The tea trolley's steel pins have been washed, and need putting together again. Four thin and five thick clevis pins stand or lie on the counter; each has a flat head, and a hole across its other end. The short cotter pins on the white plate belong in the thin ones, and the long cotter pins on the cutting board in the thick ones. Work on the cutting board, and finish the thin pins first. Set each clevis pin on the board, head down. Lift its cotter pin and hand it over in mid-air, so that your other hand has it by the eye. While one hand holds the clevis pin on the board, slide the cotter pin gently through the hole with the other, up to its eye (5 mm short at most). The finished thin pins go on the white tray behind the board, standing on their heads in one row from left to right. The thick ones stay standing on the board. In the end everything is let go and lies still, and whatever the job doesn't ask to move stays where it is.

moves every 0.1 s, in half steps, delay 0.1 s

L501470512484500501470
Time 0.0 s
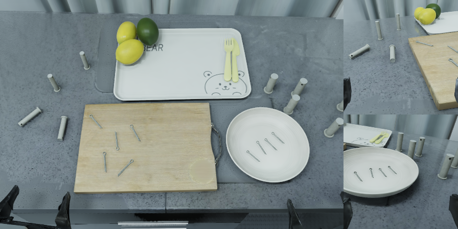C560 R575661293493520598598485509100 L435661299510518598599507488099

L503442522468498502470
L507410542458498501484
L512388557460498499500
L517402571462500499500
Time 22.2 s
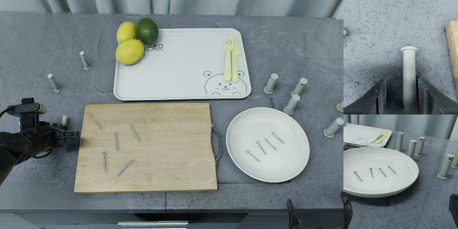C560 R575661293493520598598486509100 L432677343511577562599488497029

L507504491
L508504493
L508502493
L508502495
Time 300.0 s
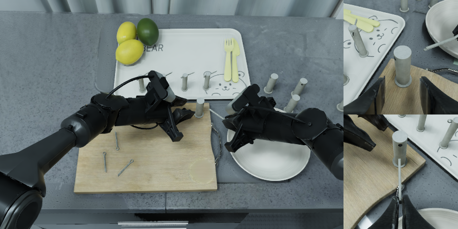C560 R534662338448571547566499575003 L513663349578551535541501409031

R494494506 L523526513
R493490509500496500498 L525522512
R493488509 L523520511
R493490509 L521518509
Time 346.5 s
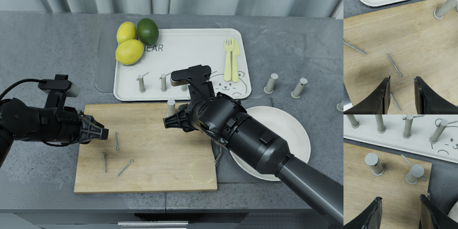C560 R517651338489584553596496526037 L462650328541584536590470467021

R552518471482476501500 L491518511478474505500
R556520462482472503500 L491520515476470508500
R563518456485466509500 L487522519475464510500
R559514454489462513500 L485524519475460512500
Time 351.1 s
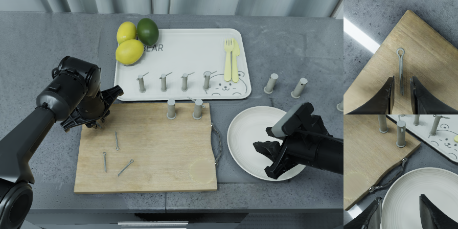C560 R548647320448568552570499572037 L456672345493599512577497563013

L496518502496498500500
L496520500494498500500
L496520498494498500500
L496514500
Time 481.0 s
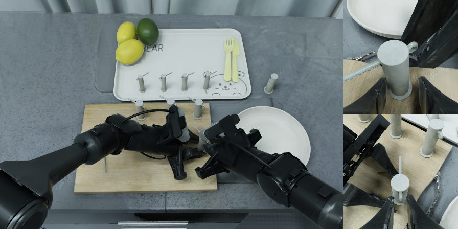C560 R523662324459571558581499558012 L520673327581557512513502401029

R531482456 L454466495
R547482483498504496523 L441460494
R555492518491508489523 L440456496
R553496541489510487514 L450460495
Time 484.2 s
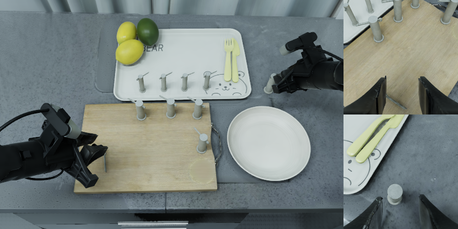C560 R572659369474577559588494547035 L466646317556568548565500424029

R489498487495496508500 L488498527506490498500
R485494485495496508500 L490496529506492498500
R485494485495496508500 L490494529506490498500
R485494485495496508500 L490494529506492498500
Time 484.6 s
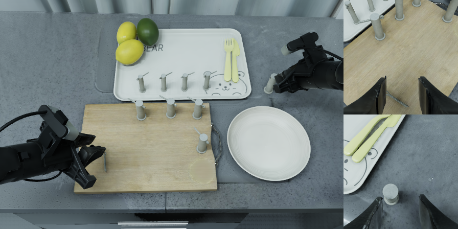C560 R573660370474577558588494547035 L465646317556568548565500424029

R485494485495498508500 L492494529506490498500
R487494487496498506500 L492496527506492498500
R491494491 L493496522506494500500
R494492494 L495498514
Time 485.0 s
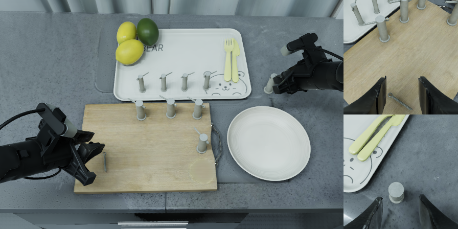C560 R572660369471577556588498548035 L464646319555566551567500426029

R496494494 L499498508
R498498496
hold
hold
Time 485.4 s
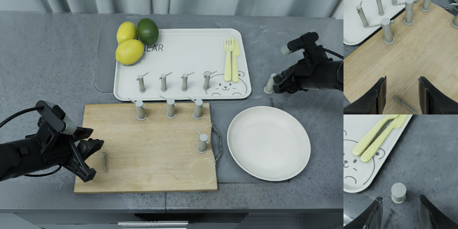C560 R571658368471577557588498548035 L464646321554566552568502427029

R500504498
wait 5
R495516510
R491530517
R489530519
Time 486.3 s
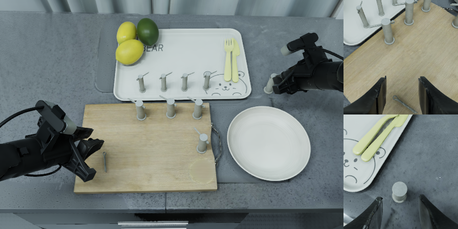C560 R571659368470577557588498548035 L464646321554566552568502427029

R491536521
R493534518
R493532518
R495528516
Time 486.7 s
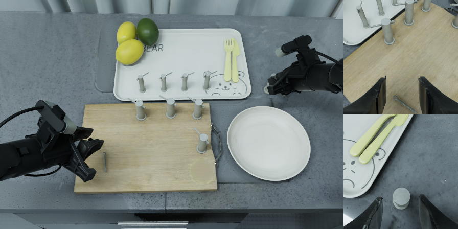C560 R569663370470577556588499548035 L464646321554566552568502427029

R495526514
R497524512
R497520510
R497520510
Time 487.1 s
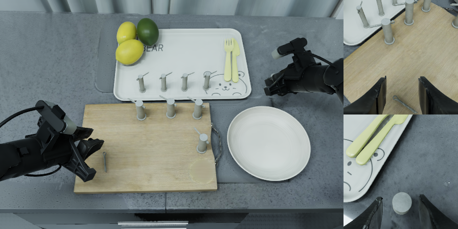C560 R569667372470577556588499548035 L464646321554566552568502427029

R497520510
R497518508
R498514506
R500508506
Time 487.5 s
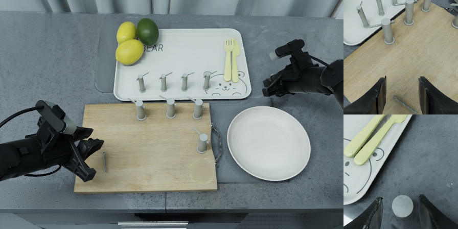C560 R568668373470577556588499548035 L464646321554566552568502427029

R500508504
R500506504
R500506504
R500504502
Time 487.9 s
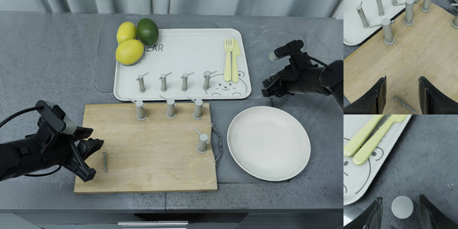C560 R568669373470577556588499548035 L464646321554566552568502427029

hold
hold
hold
R500500500500500500464
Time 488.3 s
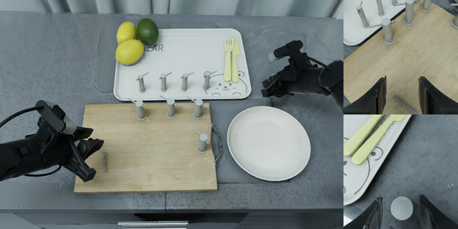C560 R568670373470577557588498548035 L464646321554566552568502427029

R500498500500500500464
R500500500500500500478
R500500500500500500482
R500500500500500500482
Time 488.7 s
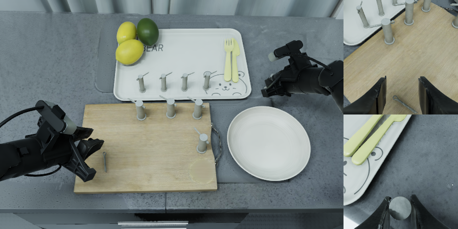C560 R568670373470577557588498548019 L464646321554566552568502427029

R500498500500500500482
R492464507500498502490
R485428513
R456398507496498504490
R432378498494500502490
R421398483490504501490
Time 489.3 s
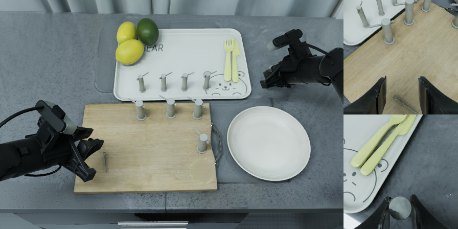C560 R565661375469578555587500549019 L464646321554566552568502427029

R420422471488508499490
R426438467488512499490
R454448477496512498490
R456448477498516498490
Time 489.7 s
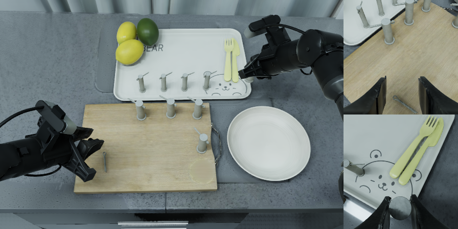C560 R550653371471583547588504548019 L464646321554566552568502427029

R452450471500518496490
R440448466498520496490
R454452473502516496490
R456454471504518498490
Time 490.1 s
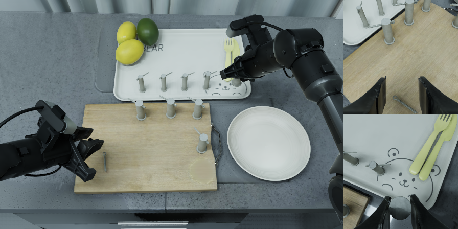C560 R540650366476586544591505541019 L464646321554566552568502427029

R456458469506522496490
R447458463506528496490
R464460474508522495490
R462462472510522495490
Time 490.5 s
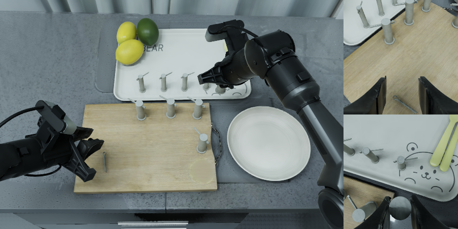C560 R530648359482588544595504532019 L464646321554566552568502427029

R460462469514524495490
R453462463516528495490
R468464474514522497490
R470472472514522497490
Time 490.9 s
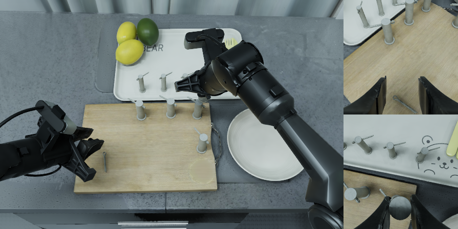C560 R519646352487588547598503522019 L464646321554566552568502427029

R470478470516524497490
R459480463520528497490
R472478474518522497490
R474482474520520497490
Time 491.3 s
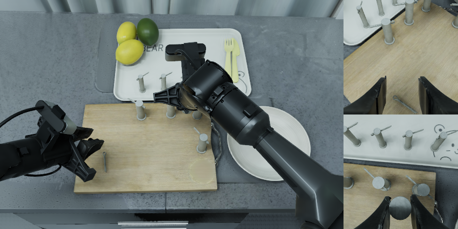C560 R509647345492586550599503512019 L464646321554566552568502427029

R474490472522520497490
R468496466524524496490
R479488479522518497490
R481496483522516497490
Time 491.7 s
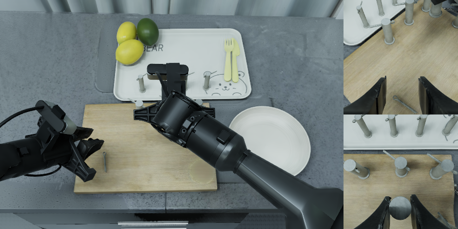C560 R501649336495584554600504503019 L464646321554566552568502427029

R483510485522516493490
R487514491521514491490
R490518495519512491490
R492518497519510491490
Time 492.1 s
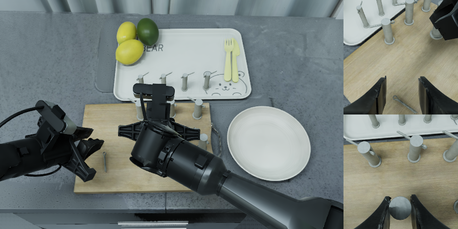C560 R495653329498582557600505497019 L464646321554566552568502427029

R501510508519508491490
R505506512517506491490
R509502515517506489490
R511500517517504489490
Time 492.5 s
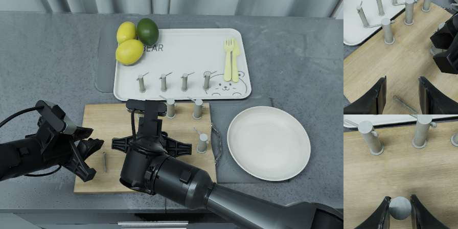C560 R492660326501582558600504493019 L464646321554566552568502427029

R513498519517504489490
R515496521517504489490
R515494521515504487490
R516488523515502489490
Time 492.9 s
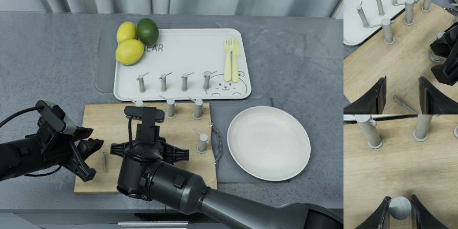C560 R491663325502581558600503492019 L464646321554566552568502427029

R518488525517502489490
R518488525517502489490
R518486525517502489490
R518484525517500489490
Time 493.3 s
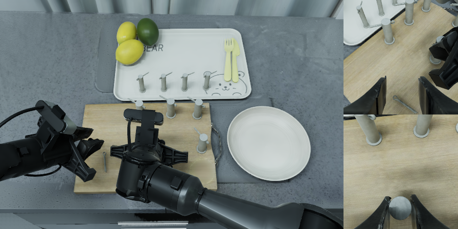C560 R491665325503582558600502491019 L464646321554566552568502427029

R518480525517500491490
R520478525517500491490
R520478525515502489490
R520478523515502489490
